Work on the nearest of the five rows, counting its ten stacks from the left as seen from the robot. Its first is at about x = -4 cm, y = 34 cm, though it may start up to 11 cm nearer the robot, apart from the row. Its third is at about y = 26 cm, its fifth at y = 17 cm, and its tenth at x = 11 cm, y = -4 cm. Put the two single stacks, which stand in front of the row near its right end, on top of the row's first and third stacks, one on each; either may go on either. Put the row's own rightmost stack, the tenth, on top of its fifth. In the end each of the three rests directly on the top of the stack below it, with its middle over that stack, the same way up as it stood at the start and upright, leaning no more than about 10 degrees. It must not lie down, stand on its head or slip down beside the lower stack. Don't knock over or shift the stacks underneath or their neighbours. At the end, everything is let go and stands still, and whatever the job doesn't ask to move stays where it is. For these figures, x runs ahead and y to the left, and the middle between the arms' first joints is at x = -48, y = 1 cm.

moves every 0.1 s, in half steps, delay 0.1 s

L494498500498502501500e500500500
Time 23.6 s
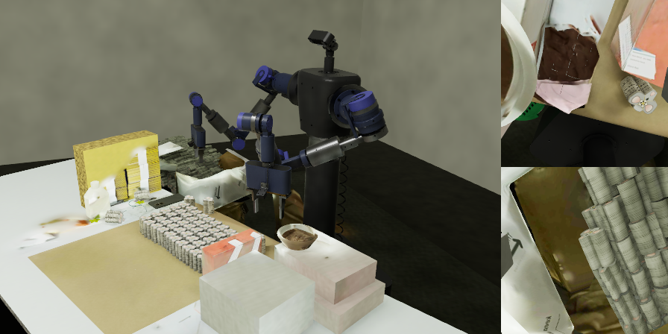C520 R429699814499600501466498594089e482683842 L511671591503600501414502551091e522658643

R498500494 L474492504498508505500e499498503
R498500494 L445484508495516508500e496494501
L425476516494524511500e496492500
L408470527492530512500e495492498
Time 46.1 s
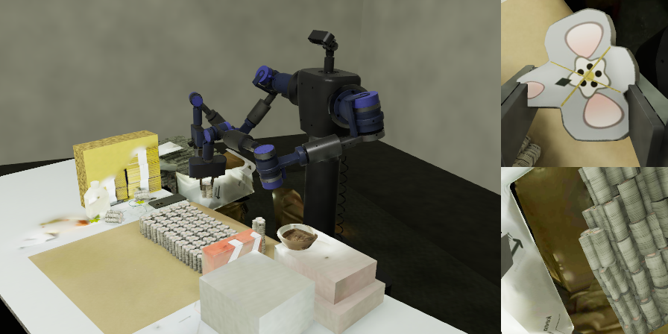C520 R429699814499600501466498594089e482683842 L447699715490590542597500523039e509626613

hold
L504500483499502498500e503502486
L516502436501508497500e516510447
L532504378501516497500e535516396
L552504330500522496500e556518363
L570496308501524497500e577516348
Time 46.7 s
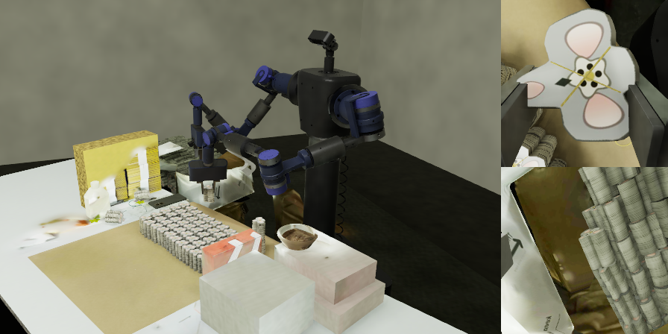C520 R429699814499600501466498594089e482683842 L451698698495590543599499514039e514627599

L579490311500524500500e591508351
L583486331499524503500e592500372
L572484365499520503500e583496399
L547490417501512502500e554496441
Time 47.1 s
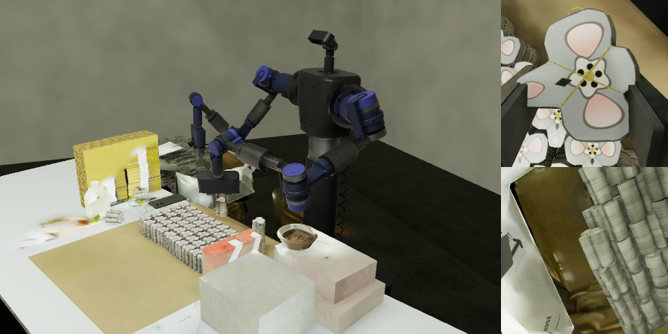C520 R429699814499600501466498594089e482683842 L468695660503590543600499495039e531629572

L518498468e523498476
L504500494
hold
hold
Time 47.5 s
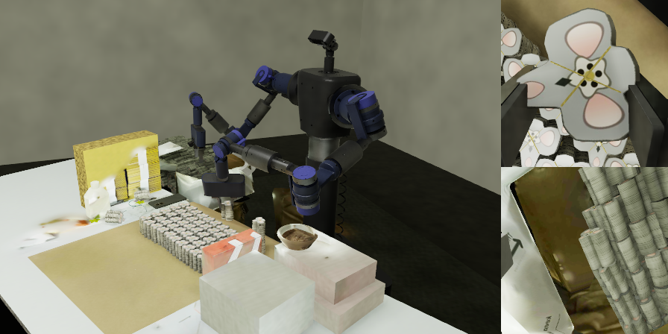C520 R429699814499600501466498594089e482683842 L473694653504590543600499491039e537628565

hold
L502502489
L504504477
L504504473
L504504471
L504504473
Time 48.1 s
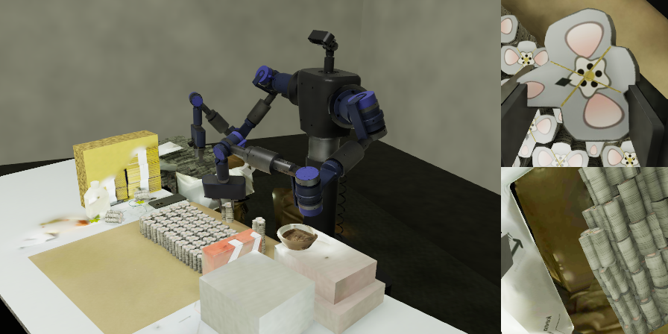C520 R429699814499600501466498594089e482683842 L473695649504590543600500491039e539628563

L504506473
L504506473
L503504480
L503508480
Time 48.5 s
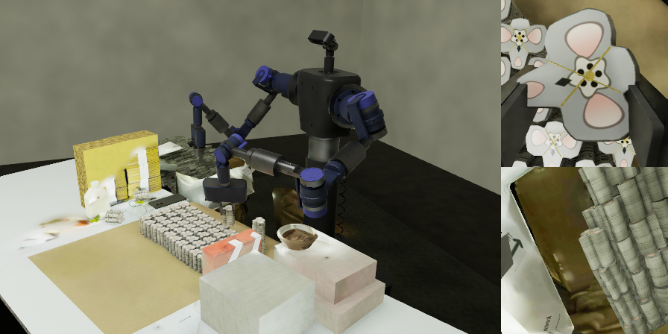C520 R429699814499600501466498594089e482683842 L474696644504590543600500491039e542628560

L502512478
L503510486
L502512495
L499516498
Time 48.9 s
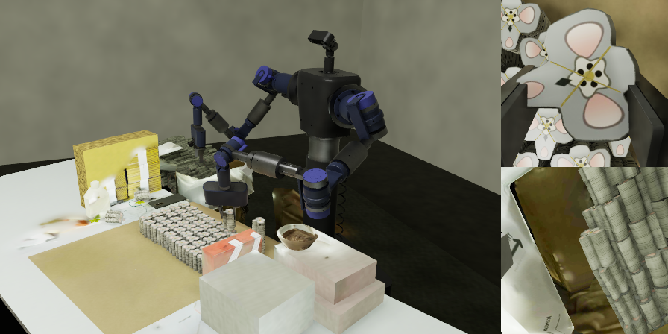C520 R429699814499600501466498594089e482683842 L475698641504590543600500491039e544628559

L500514500
L500512500
L500506500
hold
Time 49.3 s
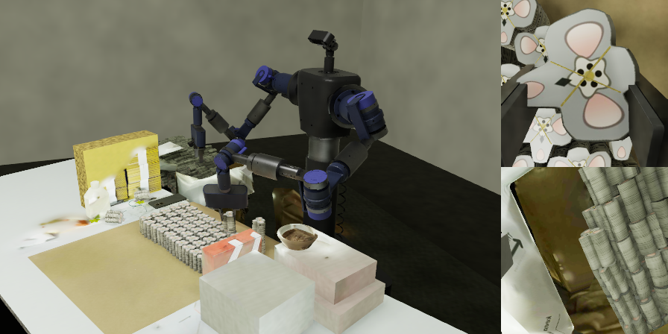C520 R429699814499600501466498594089e482683842 L475700640504590543600499491039e545629559

L500500500500500500527
L500500500500500500527
L500500500500500500513
hold
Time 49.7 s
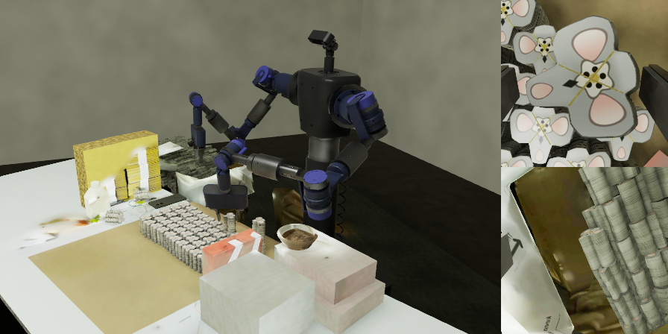C520 R429699814499600501466498594089e482683842 L475700640504590543600499491065e545629559

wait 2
L500488500
L500476500
L500474500
L500472500
L500478500
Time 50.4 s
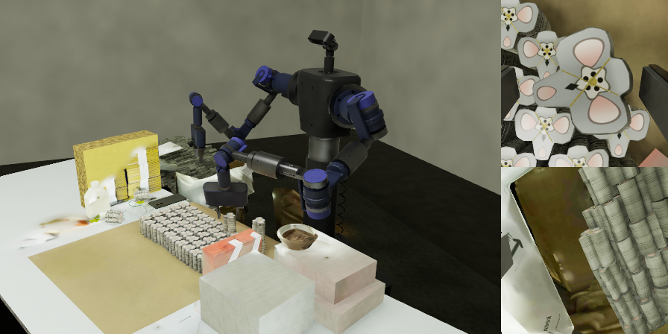C520 R429699814499600501466498594089e482683842 L475697640505590543600499491065e544628559

L500478500
L500474500
L500472500
L500472500
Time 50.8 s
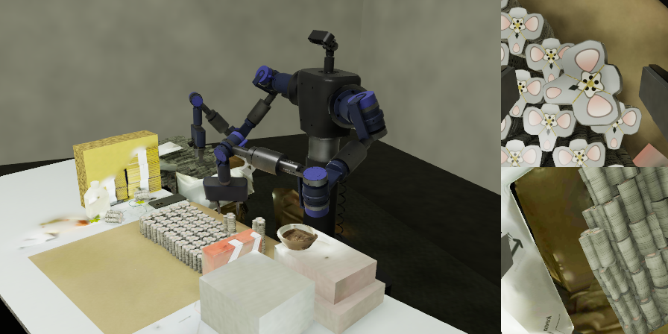C520 R429699814499600501466498594089e482683842 L475692641505590544600499491065e544626558

L499478498
L499490498
hold
hold
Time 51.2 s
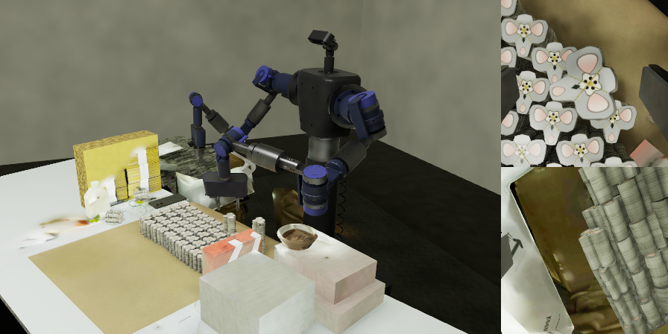C520 R429699814499600501466498594089e482683842 L475689640504590544600499491065e545624557

hold
L508474454e518486480
L534410360497498499500e567454440
L563362302500498500500e608434418
L563384345e594448438
L531446430e546476474
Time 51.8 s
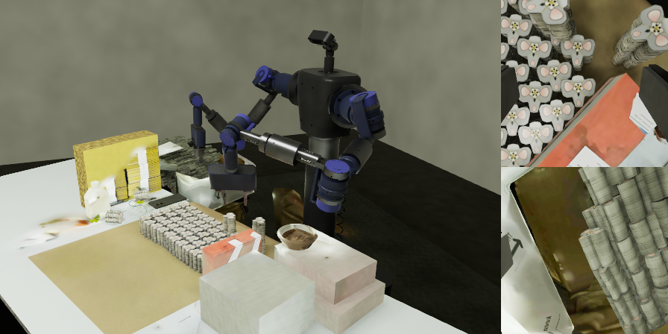C520 R429699814499600501466498594089e482683842 L484669612505590543600499491065e557616547

L506488489
hold
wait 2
R496500491498496501500e497500497
R486500463497486503500e490496491
